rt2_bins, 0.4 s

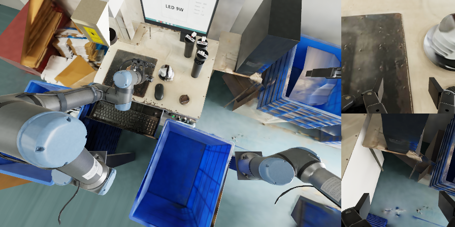R 366 -543 421, 48 -1 -88, -2 -100 1, 87. L 559 158 68, 53 -20 -82, -35 -94 0, 63. Camera 102 0 868, 24 0 -97, 0 -100 0

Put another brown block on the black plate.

0 128 128 128 128 128 128 1 119 114 129 128 128 136 55
